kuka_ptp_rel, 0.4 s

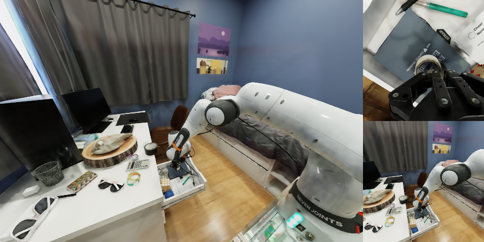R joints 23 70 -2 -82 1 153 -14, 610 244 -183, 0 -1 -100, -59 80 -1, 9. Camera 1 476 523, 83 -40 -39, -44 -90 -1

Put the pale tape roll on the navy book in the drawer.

PTP_REL {A1 -0.02, A2 1.79, A3 0.01, A4 2.12, A5 0.00, A6 -0.33, A7 0.03}
GRIP(0.4)
